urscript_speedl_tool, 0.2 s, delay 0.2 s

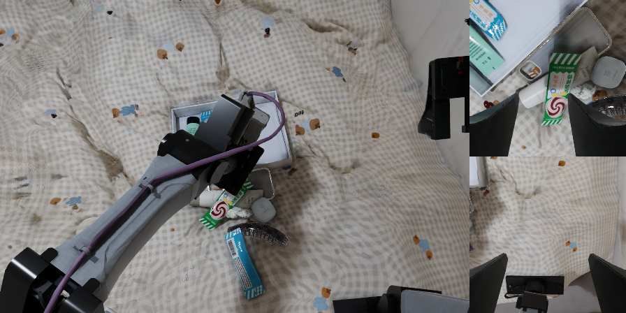R 312 471 234, -4 87 48, 100 -1 9, 87. L -28 691 228, 23 91 35, 83 1 -56, 53. Camera 810, -2 93 36, 100 2 0

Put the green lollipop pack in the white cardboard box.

speedl(in_tool([0.000, 0.000, 0.000, 0.00, 0.00, 0.00]), a=5) # right
rq_move(0) # right
speedl(in_tool([-0.033, -0.017, 0.060, 0.03, -0.10, -0.08]), a=5) # left
rq_move(100) # left
